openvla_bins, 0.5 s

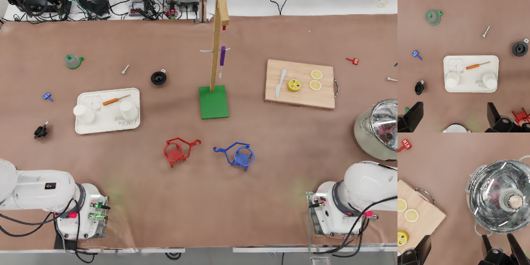R 730 -212 831, 0 41 91, 53 77 -35, 70. L -484 -372 752, -3 45 89, 100 -7 7, 84. Camera 1045, -1 -36 -93

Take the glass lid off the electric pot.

155 165 142 131 142 162 212 128 128 128 128 128 128 255
